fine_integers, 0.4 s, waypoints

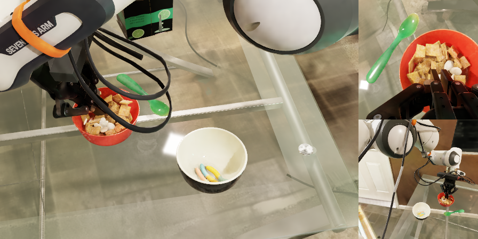R 607 -155 54, -45 -26 -86, -11 96 -24, 10. Camera 279 406 721, 21 -64 -74, -95 -31 0
60736,-15520,5353,692,-26427,3587,958

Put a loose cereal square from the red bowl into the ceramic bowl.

60041,-16019,3860,707,-26596,3578,1033
